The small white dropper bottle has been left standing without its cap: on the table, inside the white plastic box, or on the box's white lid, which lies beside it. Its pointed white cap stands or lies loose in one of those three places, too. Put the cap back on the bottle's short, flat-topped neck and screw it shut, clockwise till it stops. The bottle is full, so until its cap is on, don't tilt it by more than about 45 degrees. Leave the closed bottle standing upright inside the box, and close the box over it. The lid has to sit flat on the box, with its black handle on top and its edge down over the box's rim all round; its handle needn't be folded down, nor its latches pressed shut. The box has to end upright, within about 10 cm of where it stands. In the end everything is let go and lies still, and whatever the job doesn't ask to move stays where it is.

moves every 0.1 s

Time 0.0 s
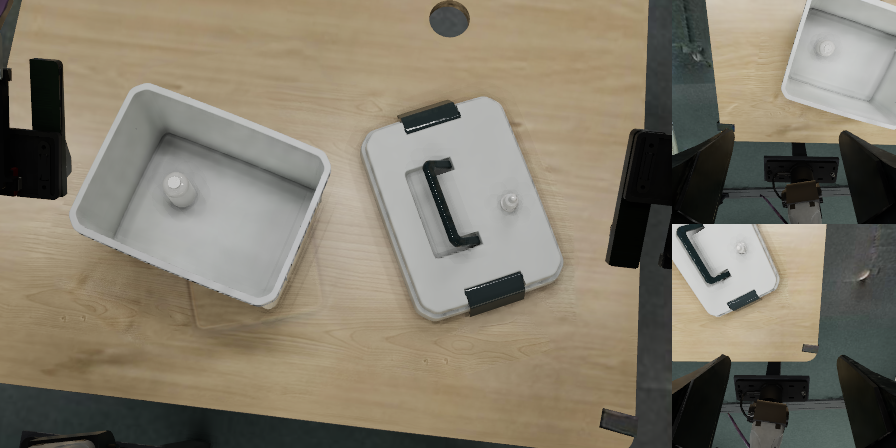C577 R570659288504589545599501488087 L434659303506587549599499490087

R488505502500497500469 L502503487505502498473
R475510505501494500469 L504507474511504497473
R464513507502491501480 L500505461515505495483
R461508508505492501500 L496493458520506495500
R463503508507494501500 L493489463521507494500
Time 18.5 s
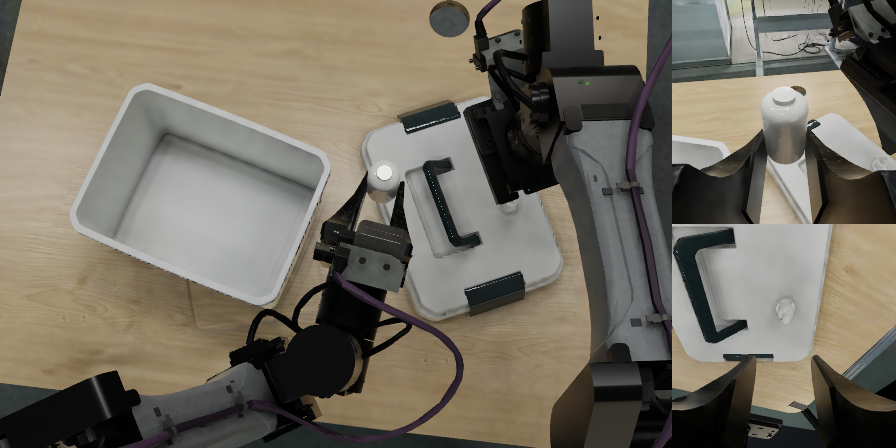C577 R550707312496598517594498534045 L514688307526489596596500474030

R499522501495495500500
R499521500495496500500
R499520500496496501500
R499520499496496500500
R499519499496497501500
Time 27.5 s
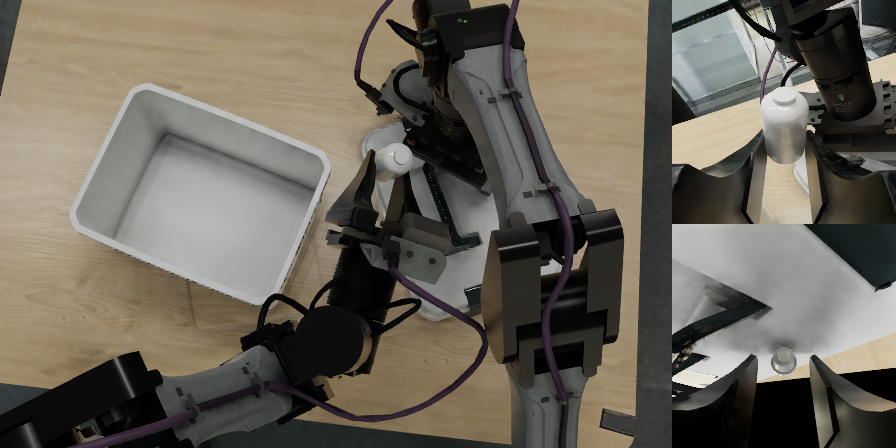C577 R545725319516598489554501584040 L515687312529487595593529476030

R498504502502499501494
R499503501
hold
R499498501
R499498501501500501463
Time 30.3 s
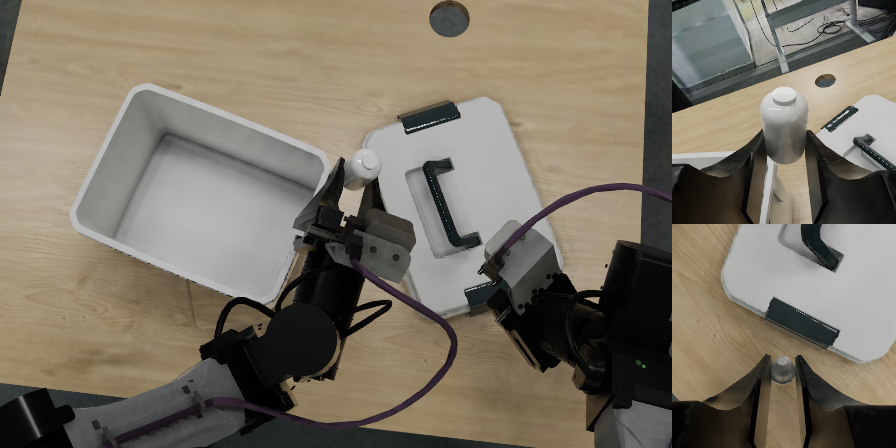C577 R547718277452574548572502569019 L507687310530495595592528472030

R499492489518502517490
R499493490519501517490
R499495488520501518490
R501500484522503519490
R498498487524502519490
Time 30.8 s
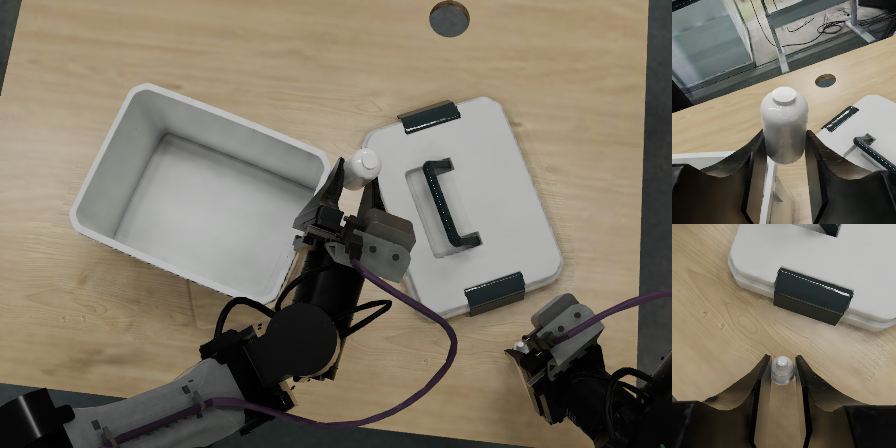C577 R550722269447553567580502561019 L507687310530495595592528472030

R493498495522499517490
R491500500520498514490
R491502503515497510490
R496501506513498504490
R502500509511500501490
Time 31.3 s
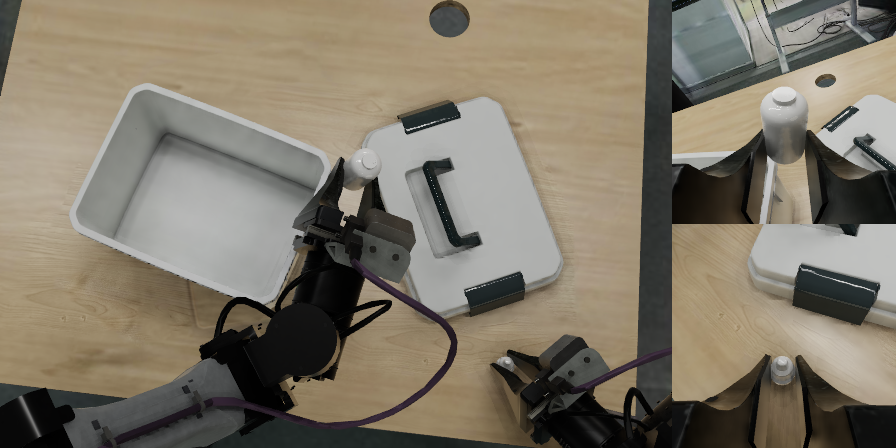C577 R547726266441536572578506562019 L507687310530495595592528472030

R504498509509500500490
R504500508506501501490
R504500507505501502490
R503502506505501502490
R503502505504501502490
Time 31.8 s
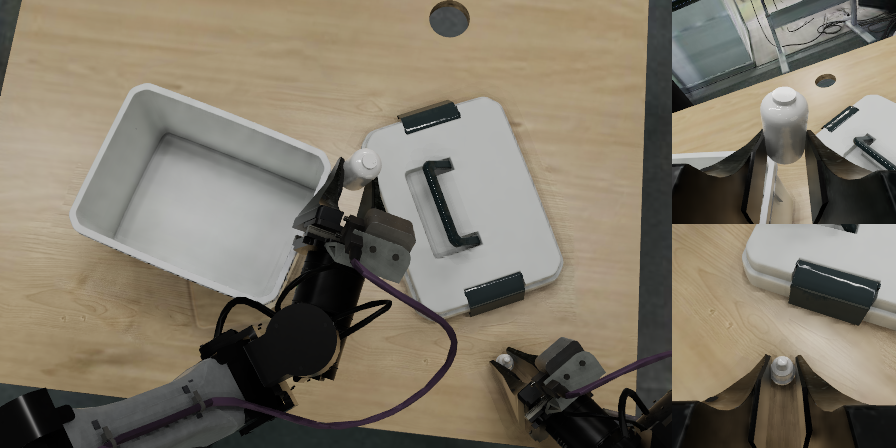C577 R547729267440534573578503563019 L507687310530495595592528472030

R503501505504501502490
R504498505504502501490
R504498505503502501490
R504498504503501500490
R504498504
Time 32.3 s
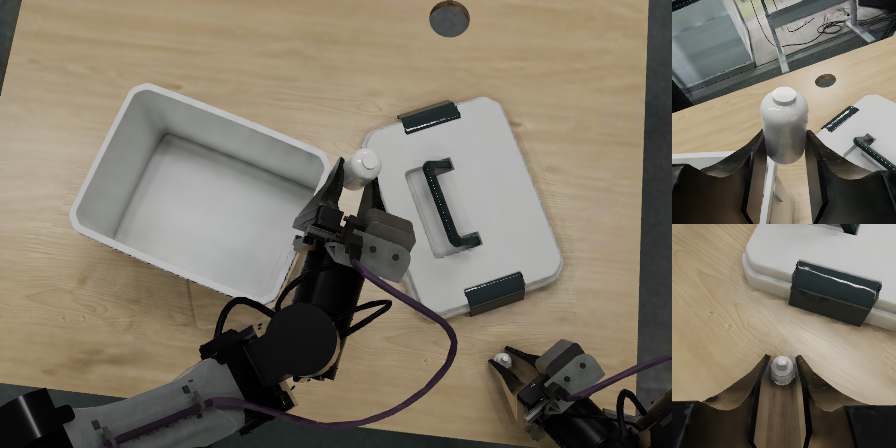C577 R547729267440532573578503563019 L507687310530495595592528472030

R504498504
R504498504
R504498503
R503499503
R502498502
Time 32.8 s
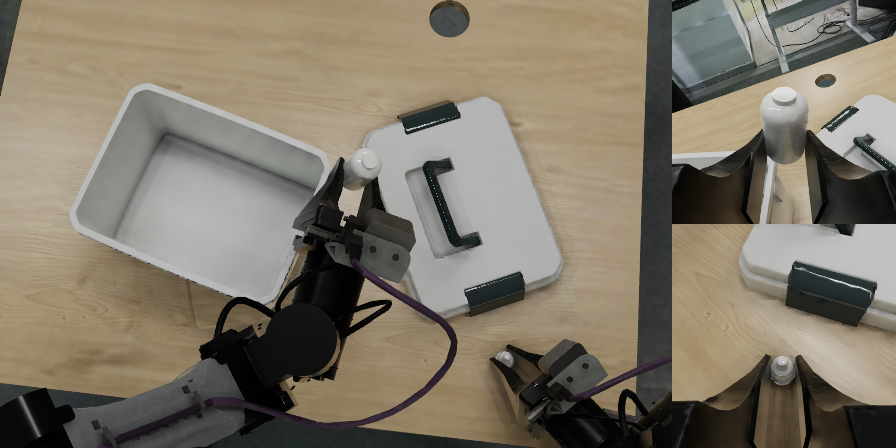C577 R548729268441531574578502562019 L507687310530495595592528472030

R502499502
hold
hold
hold
R500499500500500501528
R500499500500500501528
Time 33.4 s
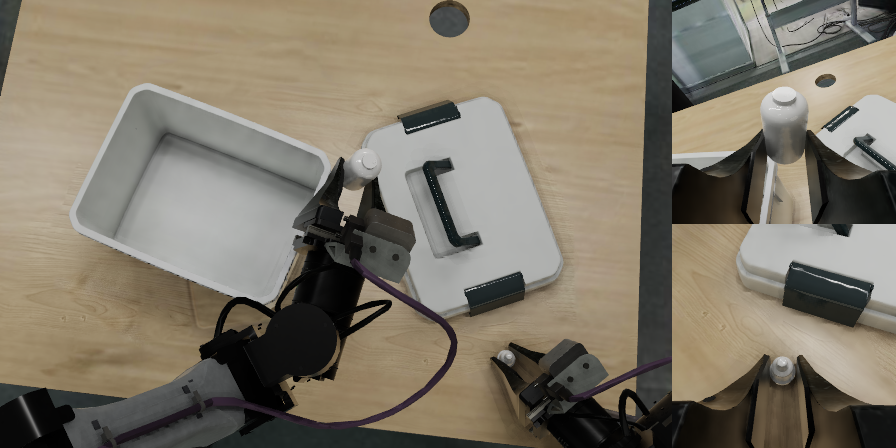C577 R548729268441531575579501562032 L507687310530495595592528472030

R500498500500500501524
hold
hold
R498499499
R498500499
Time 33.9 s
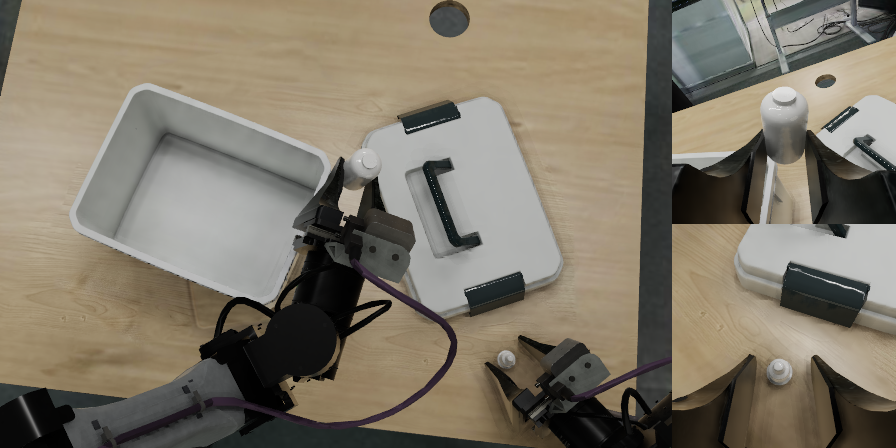C577 R549729269441530575578500562044 L507687310530495595592528472030

R502489495
R505478491
R505476490496499498500
R497481487491497496500
R490488486484495491500
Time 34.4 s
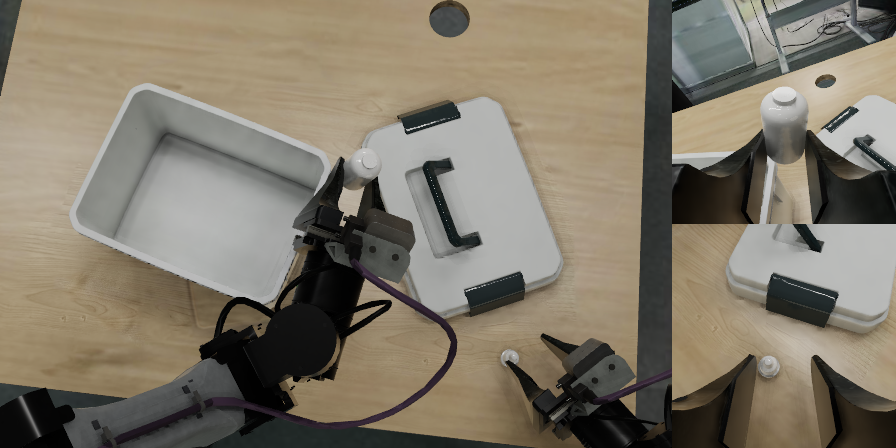C577 R553721268444533576579496561044 L507687310530495595592528472030

R491493487480495487500
R494497489476497486500
R499500490474500487500
R504503491472503486500
R508504493473505484500
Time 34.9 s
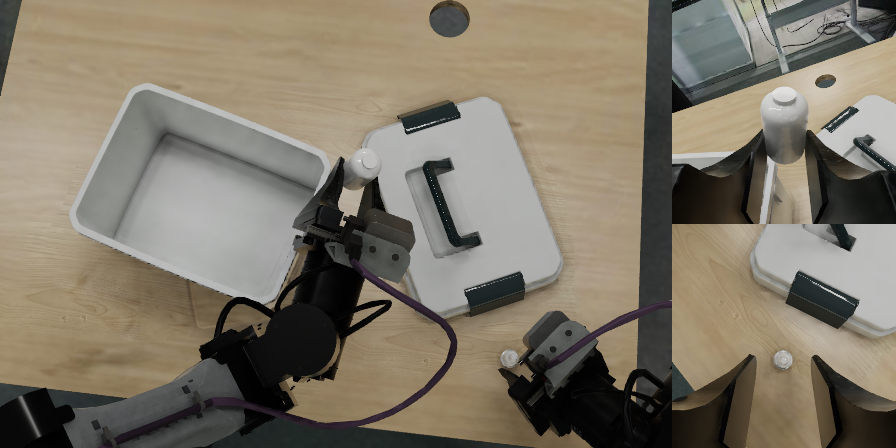C577 R549717267444558559571496570044 L507687310530495595592528472030

R511505495474506482500
R513505496476507480500
R514503499477508479500
R514501500477508478500
R513499502478509478500
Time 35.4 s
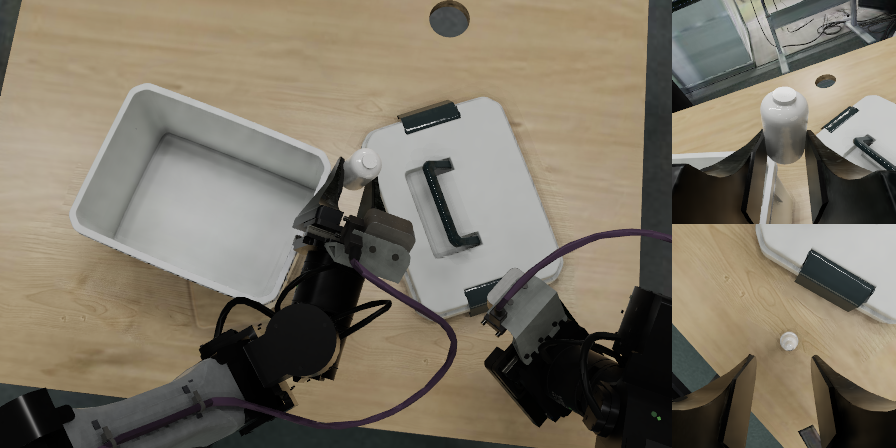C577 R548716266457582538568502573044 L507687310530495595592528472030

R511497503479509477500
R509499503481509476500
R507501504482508475500
R508508503487508478500
R511511502492508482500
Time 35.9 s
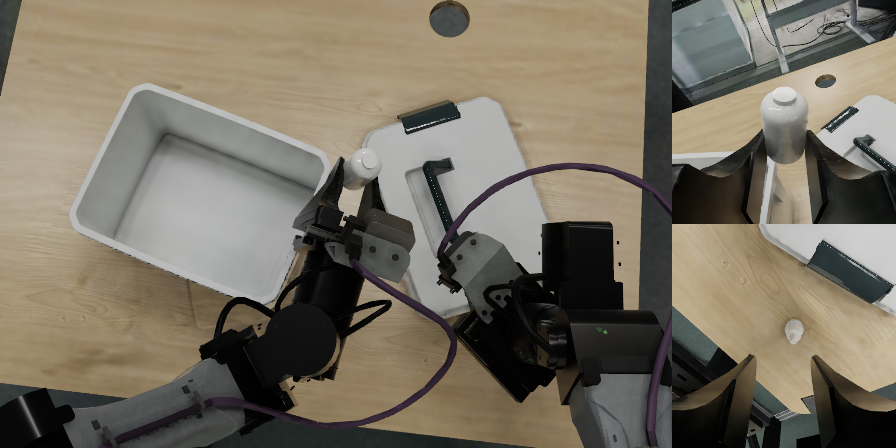C577 R547716267476596515569506572044 L507687310530495595592528472030

R512511501496508485500
R511510503498506488500
R508512504498504489500
R508512505499503490500
R506513506500502490500
